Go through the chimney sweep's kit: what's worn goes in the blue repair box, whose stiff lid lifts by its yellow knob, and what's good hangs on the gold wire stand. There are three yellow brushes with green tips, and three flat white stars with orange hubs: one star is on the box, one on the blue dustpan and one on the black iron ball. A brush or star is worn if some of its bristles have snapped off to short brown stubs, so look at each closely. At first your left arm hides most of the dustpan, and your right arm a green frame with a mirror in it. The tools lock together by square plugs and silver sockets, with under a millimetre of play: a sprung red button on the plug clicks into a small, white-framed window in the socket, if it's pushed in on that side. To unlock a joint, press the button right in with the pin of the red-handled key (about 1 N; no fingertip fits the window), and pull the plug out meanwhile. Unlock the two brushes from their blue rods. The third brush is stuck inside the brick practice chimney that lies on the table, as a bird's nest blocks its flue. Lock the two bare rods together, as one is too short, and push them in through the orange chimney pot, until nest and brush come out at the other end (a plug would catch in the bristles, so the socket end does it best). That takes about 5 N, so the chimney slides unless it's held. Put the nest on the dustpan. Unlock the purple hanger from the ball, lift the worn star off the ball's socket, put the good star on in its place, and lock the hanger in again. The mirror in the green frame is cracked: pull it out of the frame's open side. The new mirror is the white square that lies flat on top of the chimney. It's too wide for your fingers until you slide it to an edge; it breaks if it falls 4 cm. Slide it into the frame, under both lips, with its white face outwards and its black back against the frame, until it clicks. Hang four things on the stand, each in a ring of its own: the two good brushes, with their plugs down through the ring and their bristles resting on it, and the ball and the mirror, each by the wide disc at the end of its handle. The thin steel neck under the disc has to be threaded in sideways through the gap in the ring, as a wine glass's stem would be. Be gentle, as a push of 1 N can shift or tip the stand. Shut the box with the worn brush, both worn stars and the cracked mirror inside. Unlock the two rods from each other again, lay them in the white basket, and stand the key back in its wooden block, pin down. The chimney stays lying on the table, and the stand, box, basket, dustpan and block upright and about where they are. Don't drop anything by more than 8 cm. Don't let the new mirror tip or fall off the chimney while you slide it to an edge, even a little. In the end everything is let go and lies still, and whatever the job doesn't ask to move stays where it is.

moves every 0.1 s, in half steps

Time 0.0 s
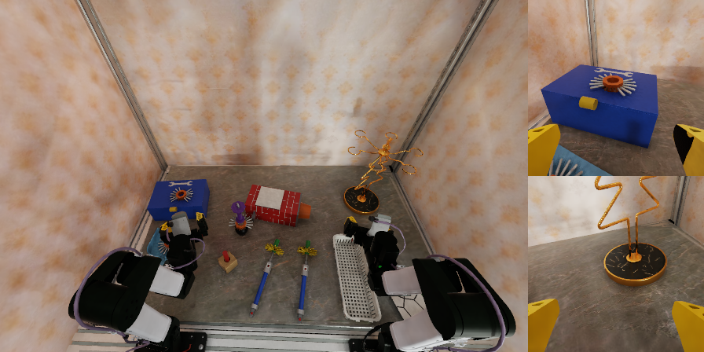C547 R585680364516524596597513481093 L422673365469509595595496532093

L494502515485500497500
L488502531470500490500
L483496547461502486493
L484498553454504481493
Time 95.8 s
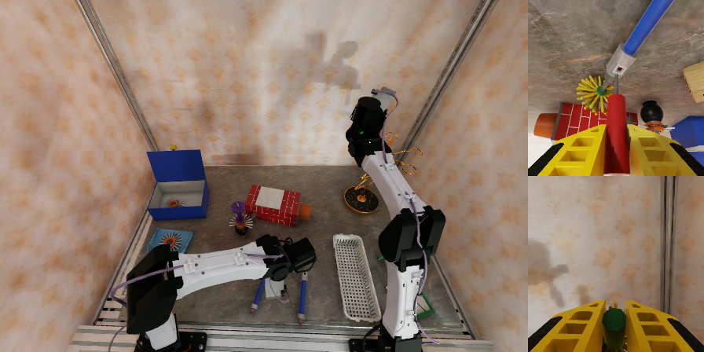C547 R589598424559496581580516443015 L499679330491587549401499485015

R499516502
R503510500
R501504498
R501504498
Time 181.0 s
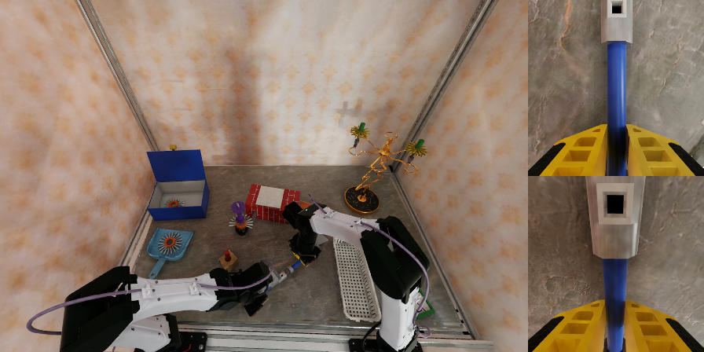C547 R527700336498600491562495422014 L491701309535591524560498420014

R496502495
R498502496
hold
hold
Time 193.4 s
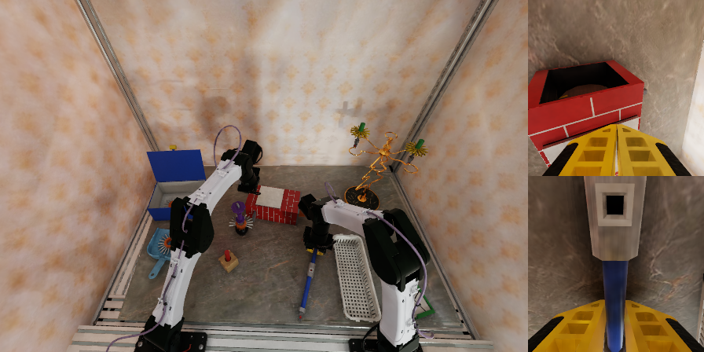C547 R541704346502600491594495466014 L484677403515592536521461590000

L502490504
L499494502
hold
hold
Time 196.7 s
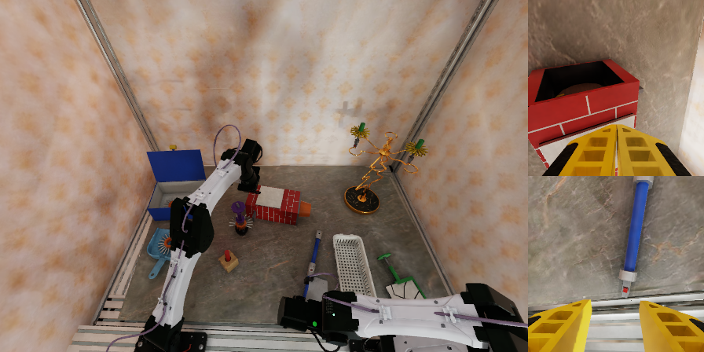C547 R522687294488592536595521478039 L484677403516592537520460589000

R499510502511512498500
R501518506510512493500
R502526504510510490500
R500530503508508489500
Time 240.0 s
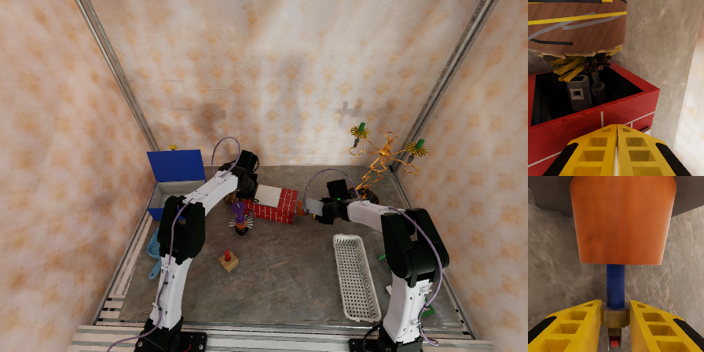C547 R547697386469581549520455587022 L482684404517587547517451585000

R518478489504494505490 L501562468478502506500
R517474487504494505490 L501562468478504506500
R512474487504494505490 L501562468478504506500
R506472492504494505490 L501562468479502505500
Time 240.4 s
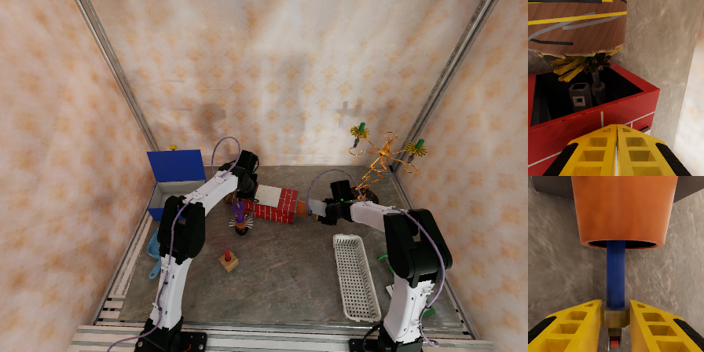C547 R550698385470582549520455587022 L482684404517587547517451585000

R503472492504494505490 L501562468479502505500
R500474493504494505490 L501562468478504506500
R500474493502494507490 L502562467478504506500
R500474493502494507490 L501562468479504505500
R500478493504494505490 L502562467479504505500
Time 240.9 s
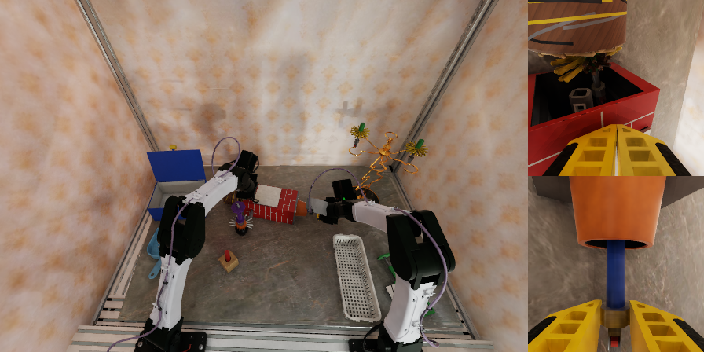C547 R550695386468580551519453586022 L482684404517587547517451585000

R499490492 L502562467478504506500
R499502492 L502562467478504506500
R499508494 L501562468479502505500
R500506497 L501562468478502506500
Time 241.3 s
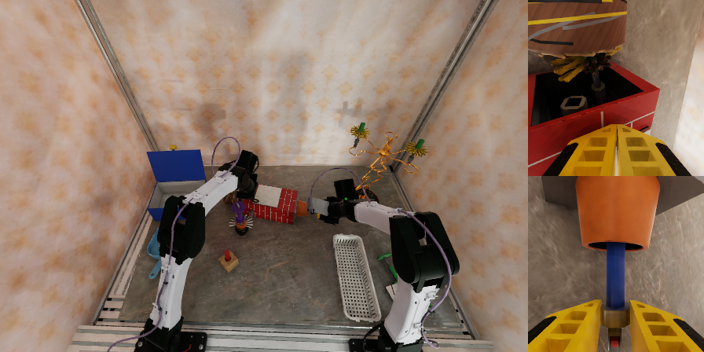C547 R550694385466579550518453586022 L482684404517587547517450585000

R501506498 L501562468478504506500
R501506498 L501562468478504506500
R501504498 L501562468478504506500
R503504500 L501562468478502506500
L501562468479502505500
L501562468479502505500
R507502500 L502562467478504506500
R512502497 L501562468478504506500
R515502496 L501562468479504505500
R516500495498500499490 L501562468478502506500
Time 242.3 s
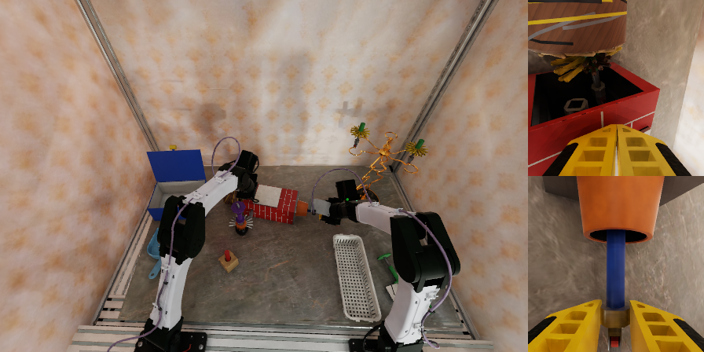C547 R552695384467580550519454587022 L482684404517587547517450585000

R515496496 L501562468478502506500
R512492497 L501562468479504505500
R512492497 L501562468479504505500
R512490494 L502562467478504506500
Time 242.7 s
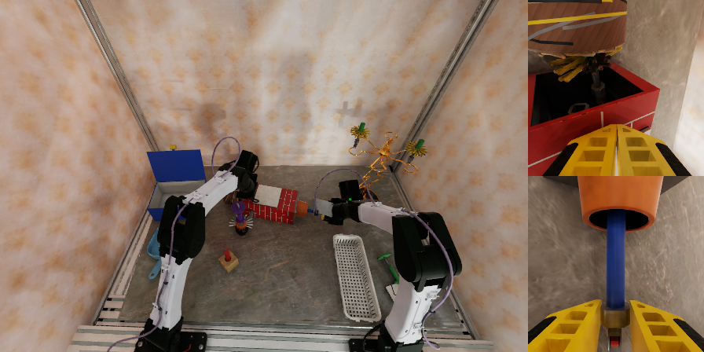C547 R555695384467581549519454587022 L482684404517587547517451585000

R509488494 L501562468478502506500
R511486495 L501562468478502506500
R512484497 L501562468478504506500
R512484497 L501562468478504506500
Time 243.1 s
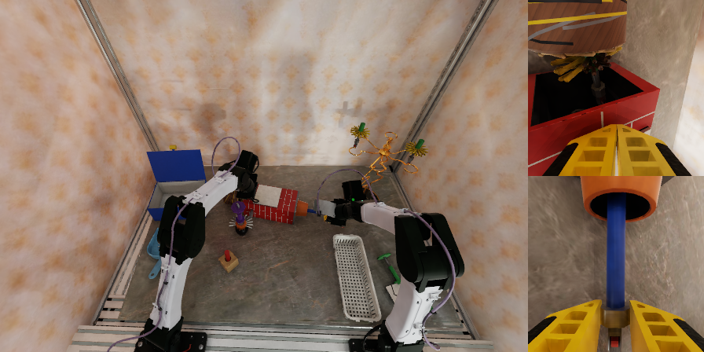C547 R557695383468581549519454587022 L482684404517587547517451585000

R512486494 L501562468479504505500
R512486494501498498490 L502562467478502506500
R509486494 L501562468478502506500
R511486495 L501562468478504506500
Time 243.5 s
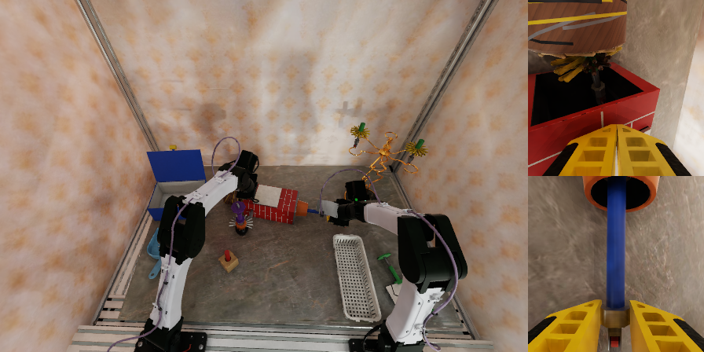C547 R559695382468581549518455587022 L482684404517587547517451585000

R514486495 L501562468478504506500
R514486495 L501562468478502506500
R514486495 L501562468479502505500
R512488494 L501562468478504506500
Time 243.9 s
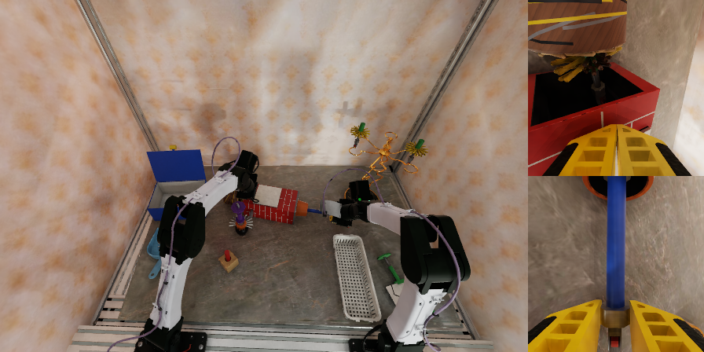C547 R562694382469581549519454587022 L482684404517587547517451585000

R509488494 L501562468478504506500
R510488493 L501562468479502505500
R510488493 L501562468478502506500
R510488493 L501562468478504506500
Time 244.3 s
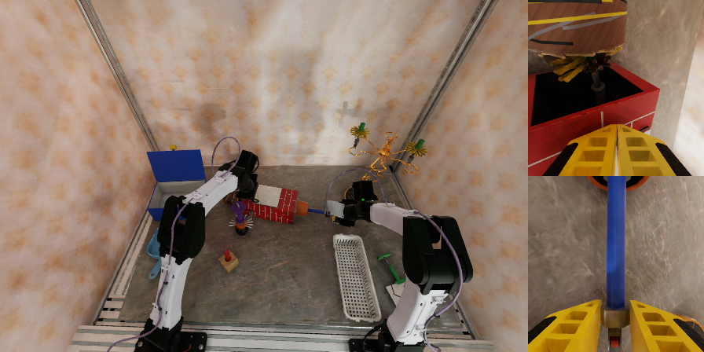C547 R565694382469581549519454587022 L482684404517587547517451585000

R510488493 L501562468478504506500
R511488491 L501562468478502506500
R509490491 L502562467479502505500
R509490491 L501562468478504506500
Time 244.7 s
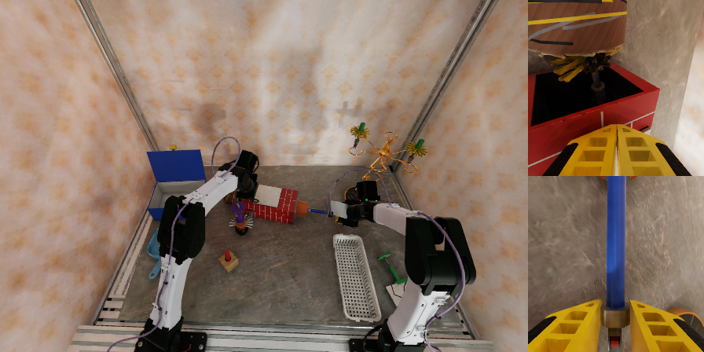C547 R567694381469581550519454587022 L482684404517587547517451585000

R510490493 L501562468478504506500
R509490491 L501562468478504506500
R511490491 L502562467479502505500
R511488491 L501562468479502505500
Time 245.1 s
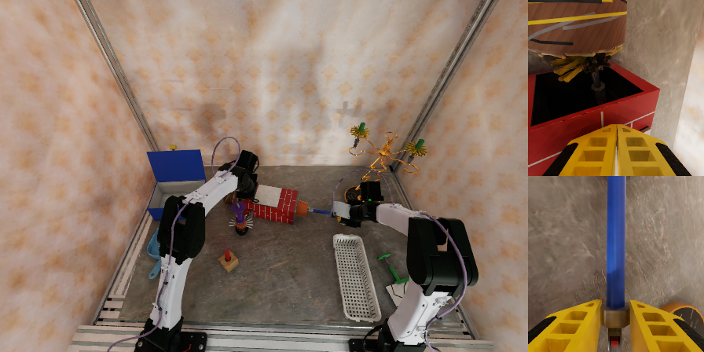C547 R570694381469581550519454587022 L482684404517587547517451585000

R509488491 L502562467478504506500
R509490491 L501562468478504506500
R509490491 L501562468478502506500
R507492490 L501562468478502506500
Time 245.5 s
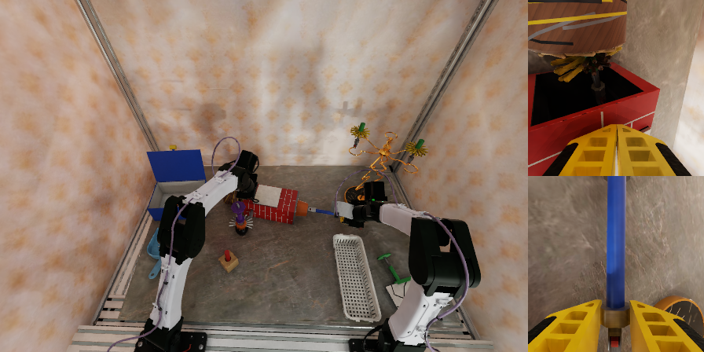C547 R572693380469581550519454587022 L482684404517587547517451585000

R510492490 L501562468478502506500
R510490490 L502562467478504506500
R507490490 L501562468478504506500
R508490489 L501562468478504506500
